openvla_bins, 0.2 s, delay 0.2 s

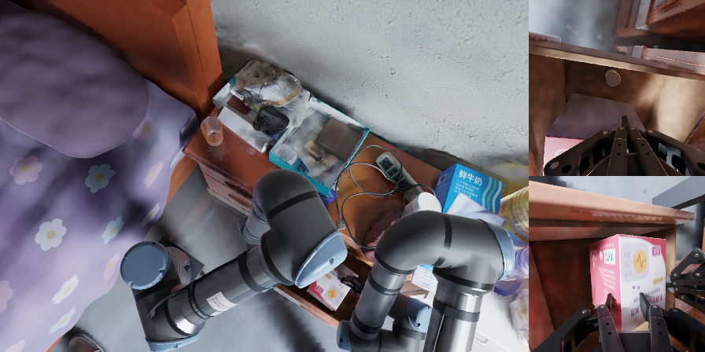R 289 376 1203, -42 0 91, -66 -68 -31, 46. L 199 318 1245, 34 29 89, 33 -93 17, 0. Camera 1072, 0 -37 -93

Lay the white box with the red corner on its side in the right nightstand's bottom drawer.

128 129 133 128 128 128 94 128 130 132 128 128 128 0
